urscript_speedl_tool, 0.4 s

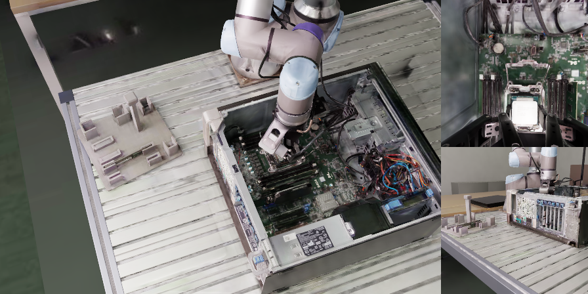R 159 1132 655, 0 100 0, 33 0 -94, 43. Camera 1184, 0 86 51, 100 0 0

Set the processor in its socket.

speedl(in_tool([0.000, 0.001, 0.005, 0.00, 0.00, 0.00]), a=5)
rq_move(160)
